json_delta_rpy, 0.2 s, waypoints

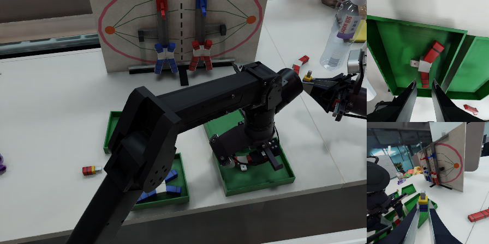R 352 -239 140, 57 82 0, 79 -55 -25, 15. L 258 -116 31, 2 -13 -99, 98 19 0, 31. Camera -148 109 715, 60 -8 -79, -14 -99 0

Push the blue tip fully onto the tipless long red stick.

{"right": {"position": {"x": 0.0, "y": -0.2, "z": 0.6}, "rotation": {"roll": 0.0, "pitch": -0.1, "yaw": 0.4}, "grip": 0.00}, "left": {"position": {"x": 0.7, "y": -0.8, "z": -13.0}, "rotation": {"roll": 0.5, "pitch": 0.2, "yaw": -0.5}, "grip": 0.34}}
